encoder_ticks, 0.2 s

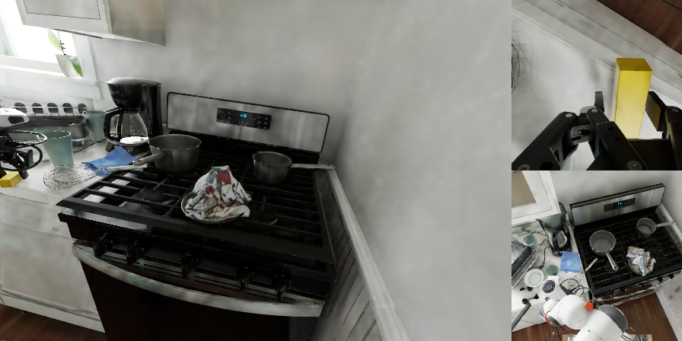R joints 21 0 24 -151 -3 160 3, 329 341 22, 12 12 -99, -72 69 0, 46. Camera 132 -582 412, 83 36 -43, 45 -89 12
2292,2048,2322,332,2013,3873,2078,46

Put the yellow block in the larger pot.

2291,2063,2321,338,2001,3879,2102,47
